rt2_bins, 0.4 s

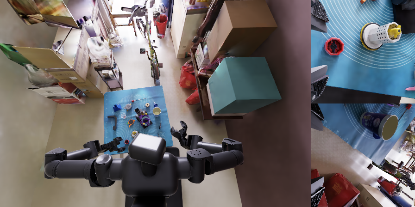R 325 -221 134, 82 17 -54, 47 -75 47, 82. L 159 278 55, 22 -49 -85, -91 -41 0, 62. Camera 74 -34 1341, 35 0 -94, -2 -100 -1

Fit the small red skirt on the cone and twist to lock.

0 128 128 128 128 128 128 0 129 127 127 132 131 115 58
